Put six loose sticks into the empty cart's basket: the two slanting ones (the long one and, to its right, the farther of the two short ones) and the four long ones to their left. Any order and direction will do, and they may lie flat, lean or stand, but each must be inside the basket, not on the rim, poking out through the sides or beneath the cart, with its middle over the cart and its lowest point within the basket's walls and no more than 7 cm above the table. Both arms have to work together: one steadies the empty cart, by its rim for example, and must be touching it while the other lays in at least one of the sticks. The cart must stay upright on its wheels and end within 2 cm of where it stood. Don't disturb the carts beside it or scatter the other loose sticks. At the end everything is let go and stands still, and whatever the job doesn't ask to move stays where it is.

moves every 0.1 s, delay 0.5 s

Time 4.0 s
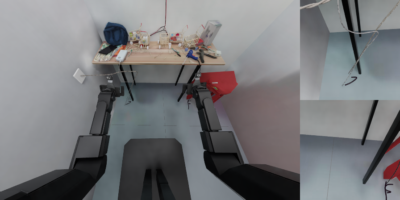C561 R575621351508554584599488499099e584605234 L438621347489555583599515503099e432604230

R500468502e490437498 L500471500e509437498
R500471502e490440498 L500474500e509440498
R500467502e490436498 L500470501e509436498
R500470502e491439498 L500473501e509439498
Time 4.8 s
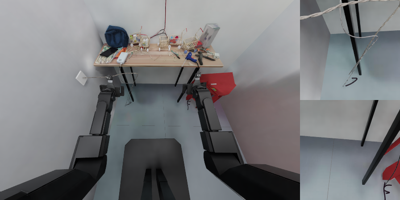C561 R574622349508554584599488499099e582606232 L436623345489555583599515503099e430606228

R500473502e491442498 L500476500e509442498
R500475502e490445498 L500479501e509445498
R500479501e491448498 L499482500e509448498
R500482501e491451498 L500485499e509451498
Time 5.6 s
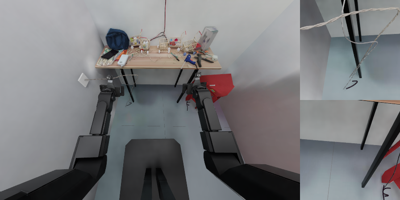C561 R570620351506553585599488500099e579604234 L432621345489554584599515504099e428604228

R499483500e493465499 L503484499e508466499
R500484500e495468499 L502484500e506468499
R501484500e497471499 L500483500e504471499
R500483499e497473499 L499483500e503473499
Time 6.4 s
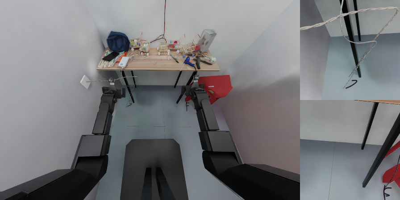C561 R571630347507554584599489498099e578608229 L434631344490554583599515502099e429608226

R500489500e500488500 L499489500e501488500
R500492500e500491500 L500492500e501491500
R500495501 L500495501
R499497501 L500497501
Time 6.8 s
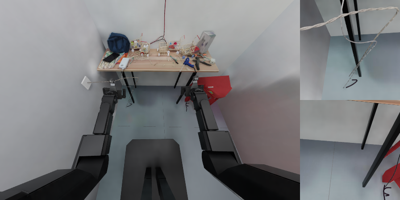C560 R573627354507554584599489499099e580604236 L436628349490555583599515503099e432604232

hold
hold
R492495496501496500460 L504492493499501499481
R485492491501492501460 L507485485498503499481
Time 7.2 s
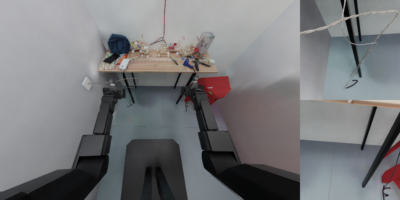C560 R569626350508554584599489498099e574603232 L431627347490555583599515502099e427603229

R476485482501486502462 L512471475499505497490
R468482476501482502483 L514466466497507496500
R468477474502481501500 L514458463497507497500
R466476474502480502500 L511454463498507498500
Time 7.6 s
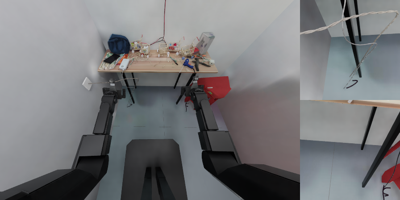C560 R569626350507554584599489499092e575603232 L431628346490556582599515502094e427603228

R465475474503479502500 L513452464499508498500
R466477473502480502500 L513454462498508498500
R465478473502480502500 L512456464498508498500
R463478473502479503500 L511458466499507499500
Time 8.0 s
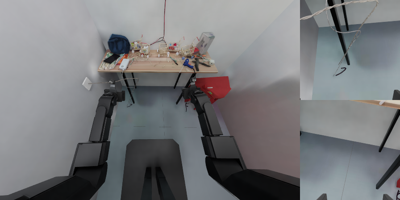C560 R558623343489555583598492518045e578603227 L438621335499563578599509494079e426603222

R466480473501480502500 L508467474500505499500
R468481475501482502500 L507475480500505499500
R474485480501486502500 L501487490
R481488485502489501500 L498493496
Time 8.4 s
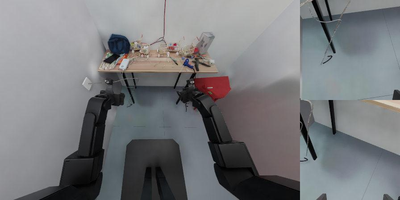C560 R544615333464553577590496544045e584601222 L445607320511569572599503483079e424602214

R491492492501494501500 L497498498e488495499
R497496496 L497498498e488495499
R498497498 L499498497
R498497498 L502498497
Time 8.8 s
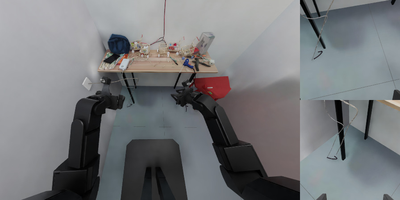C560 R531608323444551565576499565045e589599222 L450596311517570569597499476079e422601211

R498497498 L502499498
R498497498
R499498498
hold
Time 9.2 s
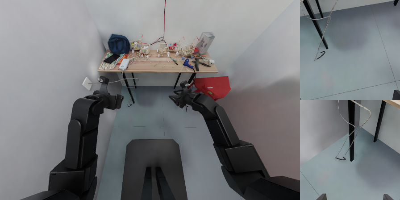C560 R528607320440550562571500570045e590598223 L448595311516570569597500478079e420601211

hold
hold
hold
hold
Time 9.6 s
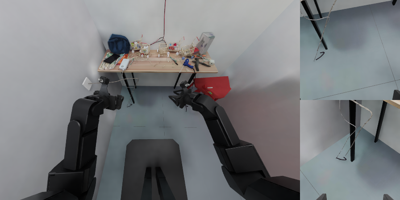C560 R527606320439550561571500571045e590598223 L448595310516570569597501476079e419600211

B505498500
B509496500
B514495500
B518493500
B519492500
B520492499
B519492500
B519492500
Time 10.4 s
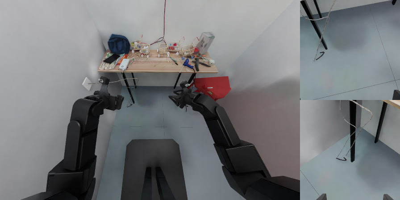C560 R527606320439550561570499571045e591598223 L449595310517570569597501476079e419600211

B519492500
B519492500
B520492500
B520492500
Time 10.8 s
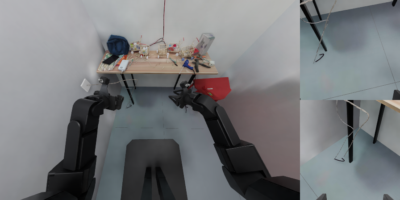C560 R534611327440550562571499570045e596603229 L455600318517570569597501475079e424605219

B520493500
B520493500
B519492500
B519492500
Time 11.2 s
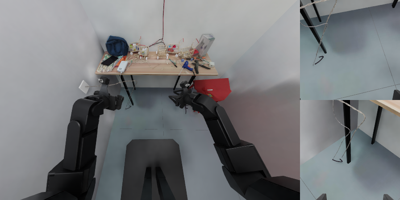C560 R531608323438550561570499571045e595600226 L452597312516570569597501477079e423602213

B519492500
B519492500
B520492500
B520492500
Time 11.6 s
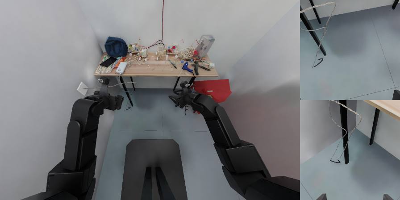C560 R533608324438550561570499571045e597600227 L455597313516570569597501476079e426602214

B520492500
B520492500
B519492500
B519492500
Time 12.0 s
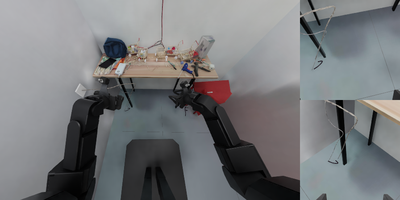C561 R534610320438550561570499571045e598602224 L456599310516570569597501477079e426604211

B519492500
B519493500
B519493500
B520493500
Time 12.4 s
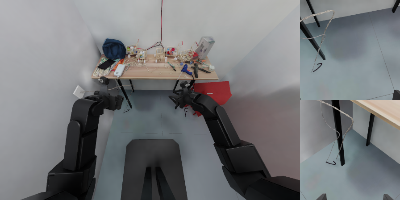C561 R534608322438550560570499572045e598600226 L455598312516570569597501477079e427602212

B520492500
B520492500
B520492500
B519492500
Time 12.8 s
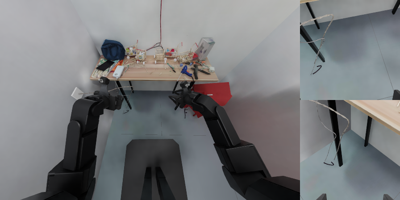C561 R534609321439550561570499571045e598601224 L456598311516570569597501476079e426603212

B519492500
B519492500
B519492500
B520492500
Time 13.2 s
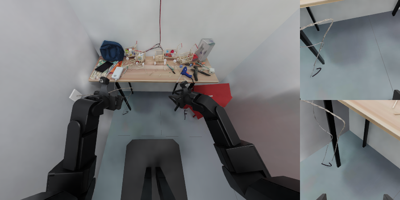C561 R535608319439550561570499571045e598600222 L456597309517570569597501476079e427602210

B520492500
B520492499
B519492500
B519492500
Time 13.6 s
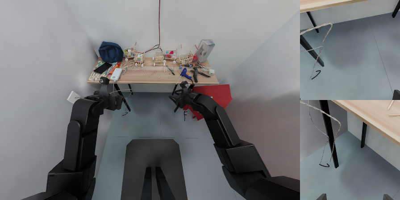C560 R528608327438550561570499571045e592600230 L450597317516570569597501477079e421602217

B519492500
B519492500
B520492500
B520493500
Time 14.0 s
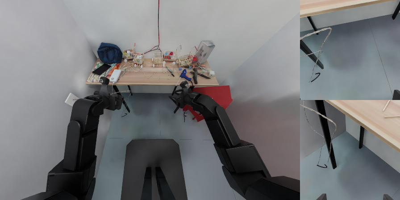C561 R532609321439550561571499571045e595601224 L453599311517570569597501476079e423603212

B520493500
B519493500
B519492500
B519492500
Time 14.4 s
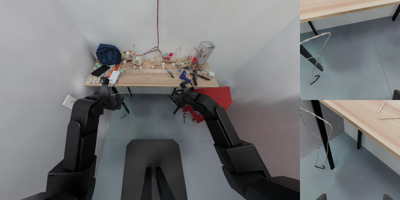C561 R530611320439550561570499571045e594603223 L452600311516570569597501476079e422605211

B519492500
B520492500
B520492500
B520492500
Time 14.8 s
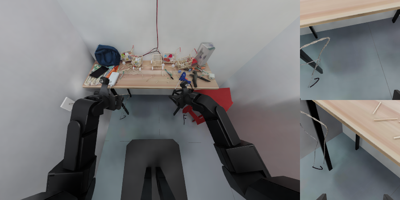C561 R532610323437550560569499573045e598602228 L454599311515570570598501478079e427604212

B519492500
B519492500
B519492500
B519492500
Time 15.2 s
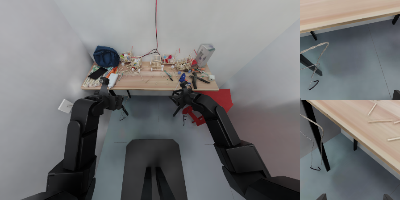C561 R532608321439550561570499571045e596600224 L454598311517570569597501476079e424602212

B519492500
B520492500
B520492500
B520492500
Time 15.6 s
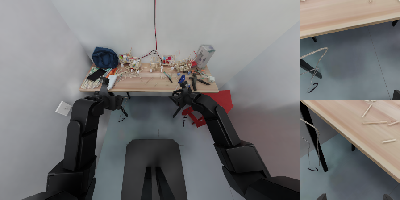C561 R534612319438550561570499572045e599604223 L456601308516570569597501477079e427606209

B520492500
B519492499
B519493500
B519493500
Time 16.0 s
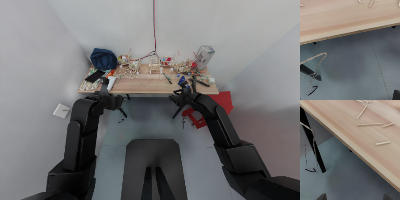C560 R533608322438550561570499572045e597600226 L454598312516570569597501477079e426603212

B519493500
B519492500
B519492500
B519492500
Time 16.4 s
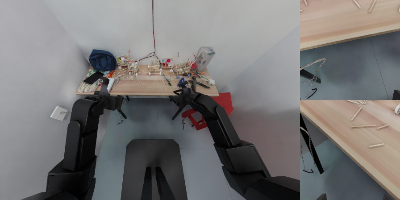C560 R534608325438550561570499572045e599600228 L456597314516570569597501477079e427602215

B520492500
B520492500
B520492500
B520492500
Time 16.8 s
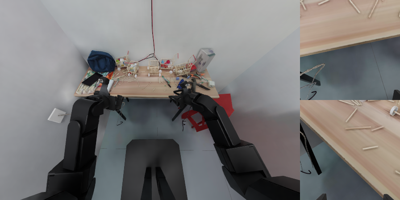C561 R532610322438550561570499571045e596602225 L453599312516570569597501477079e424604212

B519492500
B519492500
B519492500
B519492500
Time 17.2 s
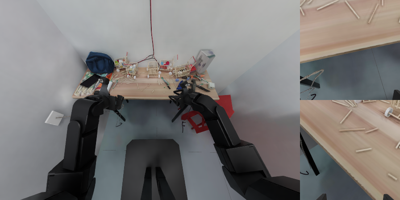C560 R532609322439550561570499571045e595601225 L453598312517570569597501476079e424603213

B519492500
B520492500
B520493500
B520493500
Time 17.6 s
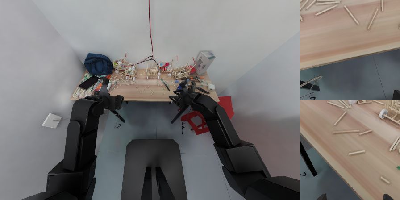C560 R534609322438550561570499572045e598601225 L456598311516570569597501477079e427603212

B520493500
B519492500
B519492500
B519492500
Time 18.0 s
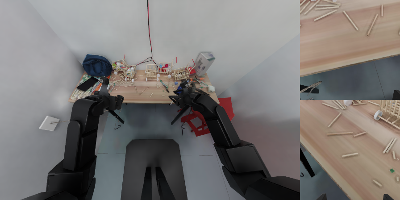C560 R534610322439550561570499571045e598602225 L456599313517570569597501476079e426604213

B519492500
B520492500
B520492500
B520492500
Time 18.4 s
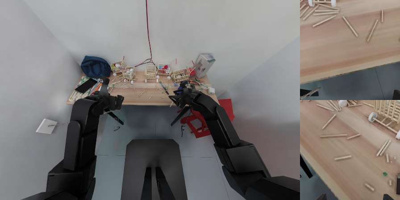C561 R536608320438550561570499572045e601600224 L458597310516570569597501477079e429602210

B520492500
B519492500
B519492500
B519492500
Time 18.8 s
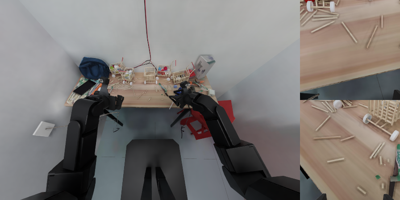C560 R532608320438550560570499572045e596600224 L453598309516570569597501477079e425602210

B519492500
B519492499
B520492499
B520492500
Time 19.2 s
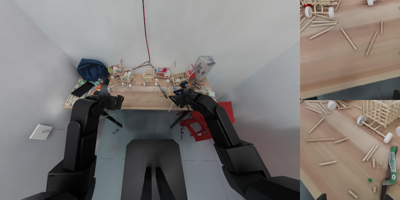C560 R538611319438550561570499572045e602603223 L460600309516570569597501477079e431605209

B520493500
B520492500
B519492500
B519492500
